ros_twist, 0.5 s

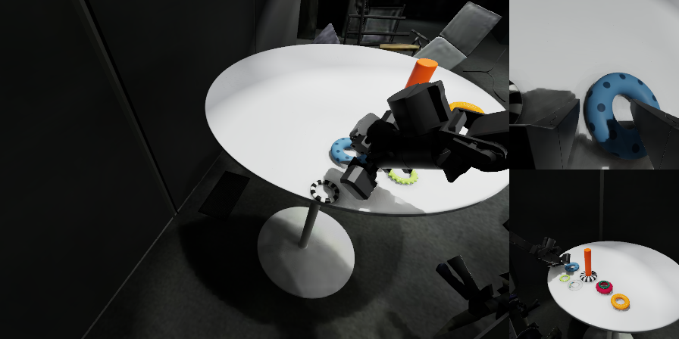R 541 169 39, 76 4 -65, 37 -85 38, 47. Camera 275 527 407, 63 -29 -72, -43 -90 -1

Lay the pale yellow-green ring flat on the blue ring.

twist: {linear: {x: -0.135, y: -0.114, z: 0.022}, angular: {x: 0.42, y: 0.11, z: -0.26}}
gripper: {position: 0.048}
